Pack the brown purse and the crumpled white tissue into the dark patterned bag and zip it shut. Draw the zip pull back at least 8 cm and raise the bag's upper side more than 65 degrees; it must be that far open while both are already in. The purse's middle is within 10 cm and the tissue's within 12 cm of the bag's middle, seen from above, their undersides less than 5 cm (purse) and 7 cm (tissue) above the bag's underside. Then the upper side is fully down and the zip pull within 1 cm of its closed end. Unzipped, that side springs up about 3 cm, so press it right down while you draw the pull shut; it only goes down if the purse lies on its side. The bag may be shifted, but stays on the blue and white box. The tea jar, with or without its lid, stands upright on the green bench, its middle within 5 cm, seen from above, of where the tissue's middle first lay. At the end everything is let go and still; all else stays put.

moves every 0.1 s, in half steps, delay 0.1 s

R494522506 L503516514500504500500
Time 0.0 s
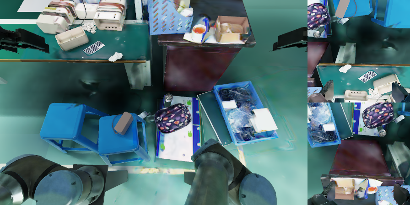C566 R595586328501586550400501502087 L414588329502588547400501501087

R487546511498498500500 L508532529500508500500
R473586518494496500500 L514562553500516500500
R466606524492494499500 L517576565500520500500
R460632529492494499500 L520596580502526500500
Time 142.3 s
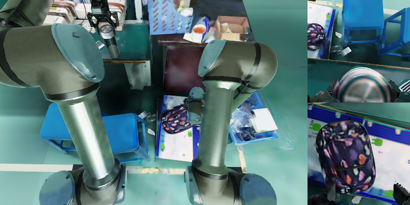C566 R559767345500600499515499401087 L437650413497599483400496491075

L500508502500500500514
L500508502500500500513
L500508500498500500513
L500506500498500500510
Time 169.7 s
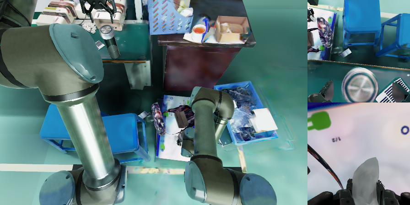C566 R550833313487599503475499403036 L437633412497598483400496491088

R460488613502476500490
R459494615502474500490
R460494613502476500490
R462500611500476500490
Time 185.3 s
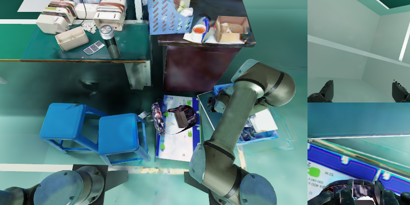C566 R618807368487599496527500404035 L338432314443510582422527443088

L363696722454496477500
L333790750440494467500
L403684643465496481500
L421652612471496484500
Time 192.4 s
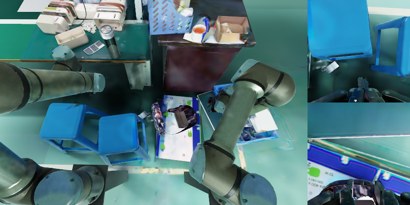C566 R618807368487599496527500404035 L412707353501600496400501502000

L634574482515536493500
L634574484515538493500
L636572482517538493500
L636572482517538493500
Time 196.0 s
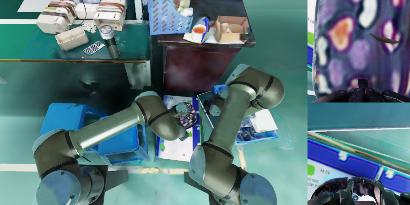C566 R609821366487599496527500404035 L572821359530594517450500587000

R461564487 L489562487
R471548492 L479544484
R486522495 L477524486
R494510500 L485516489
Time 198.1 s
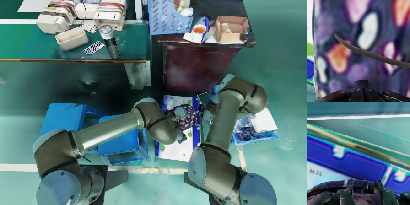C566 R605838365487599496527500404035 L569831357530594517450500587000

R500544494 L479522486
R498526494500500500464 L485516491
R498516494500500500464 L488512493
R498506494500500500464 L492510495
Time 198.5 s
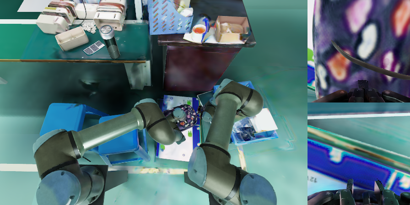C566 R605843365487599497527500404020 L568832356530594517451500587000

R496504494498500502480 L492510495
R491504517500500500491 L492510495
R485504539500500500491 L492508495
R479504565500500500491 L492508495
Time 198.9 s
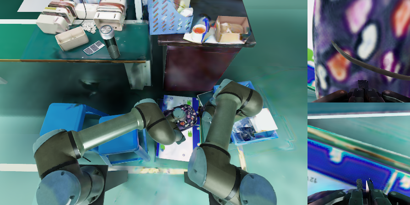C566 R605843368487599497526500404009 L568833356530594517451500587000

R477504568 L492508495
R474504574 L492508495
R474504574 L492508495
R477504562 L492508495
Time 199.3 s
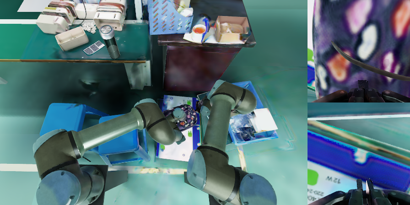C566 R601844381487599496526500404009 L567833356530594517451500587000

R482504549 L492508495
R488504523 L492508495
R493504508 L492508495
R496500498500500500521 L492496495
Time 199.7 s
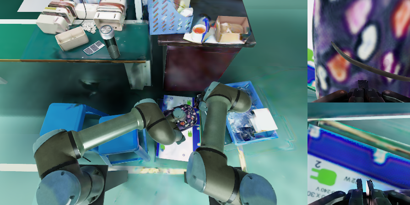C566 R599844388487599496526500404009 L567833356530594517451500587000

R496498498500500500521 L492484495
R496498498500500500521 L494486496
R500498502500500500512 L502490500
R500496504
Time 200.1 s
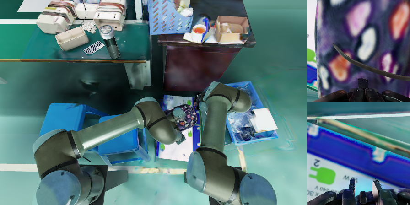C566 R599844387486599496526500404030 L566831355529594517451500587000

R500498502
hold
hold
hold
R500476500 L498480500500502500540
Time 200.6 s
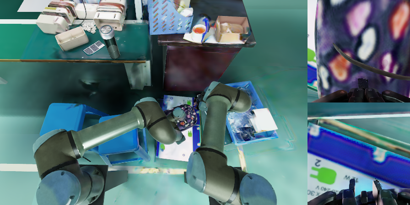C566 R599844388486599496526500404029 L566831355529594517450500587000

R502452498 L496460502500502500540
R511414489500500500540 L467436508500500500540
R520394477500500500540 L443430516500500500540
R526384468500500500540 L424430518500500500540
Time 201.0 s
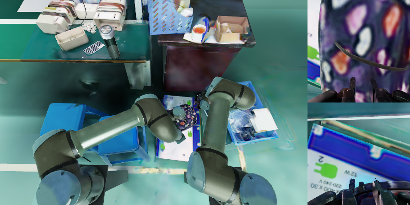C566 R600831385486599496526499404042 L561821356529594517451500587035

R526390468502500500540 L430434519500500498540
R520418475502500500533 L447450514500500500540
R515440481500500500520 L461462511500500500529
R509472493500500500508 L483482507500500500518
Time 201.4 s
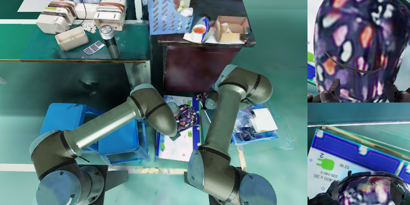C566 R603815380486599496526500404086 L552812359529594517451500587082

R506488496 L490492503500500500506
hold
hold
hold
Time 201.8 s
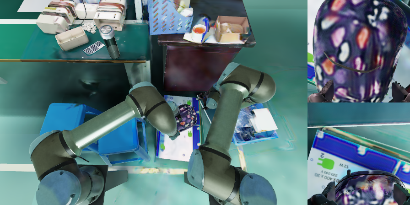C566 R604813380486599496526500404087 L550811359529594517451500587087

hold
hold
hold
hold
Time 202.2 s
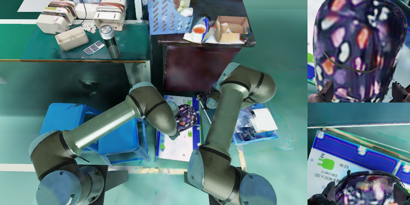C566 R604813380486599496526500404087 L550811359529594517451500587087

hold
hold
hold
hold
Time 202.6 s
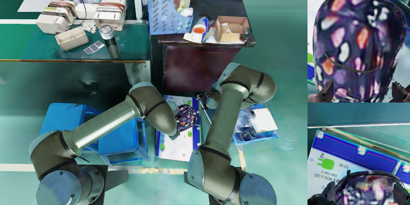C566 R604813380486599496526500404087 L550811359529594517451500587087

hold
hold
hold
hold
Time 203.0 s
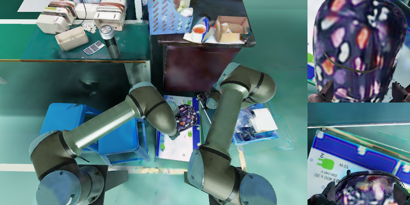C566 R604813380486599496526500404087 L550811359529594517451500587087

done
